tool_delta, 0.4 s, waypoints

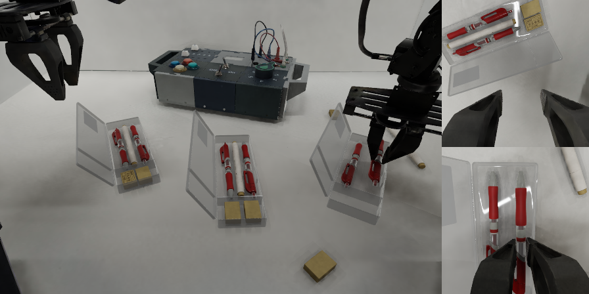R 265 273 346, 9 98 16, 87 0 -50, 10. L -221 139 349, 0 100 1, 4 1 -100, 39. Camera 312, 0 59 81, 100 0 0

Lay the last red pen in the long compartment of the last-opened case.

R499504503499499501490 L500500500500500500499
